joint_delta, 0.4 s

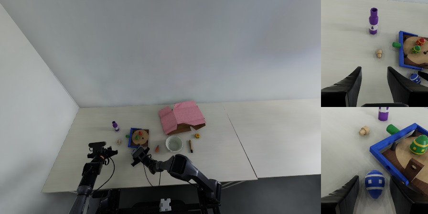R joints 69 133 -65 29 -37 -14, 282 168 20, 60 63 -49, 73 -68 1, 47. L joints 1 48 -26 6 26 -8, 248 325 190, 70 7 -71, 10 -100 -1, 40. Camera -76 10 987, 64 -4 -77, -4 -100 2

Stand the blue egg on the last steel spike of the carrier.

R495506486495512502501 L500500500500500500499
